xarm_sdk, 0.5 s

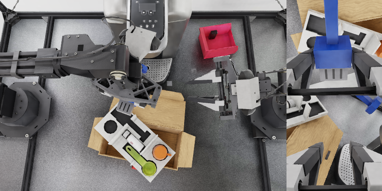R 3 -109 266, 3 91 -42, 90 16 42, 33. L -14 50 266, -1 0 -100, -33 -94 1, 44. Camera -165 1 815, 27 2 -96, 1 -100 -2
right.set_servo_cartesian([3.5, -108.8, 265.6, 135.0, -54.0, 139.1])
right.set_gripper_position(393)
left.set_servo_cartesian([-14.0, 50.4, 265.9, 179.7, 0.5, -19.4])
left.set_gripper_position(525)

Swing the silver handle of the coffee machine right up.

right.set_servo_cartesian([36.6, -111.4, 278.1, 107.0, -41.8, 162.8])
right.set_gripper_position(387)
left.set_servo_cartesian([-14.0, 49.0, 262.9, 180.6, 0.3, -84.1])
left.set_gripper_position(377)
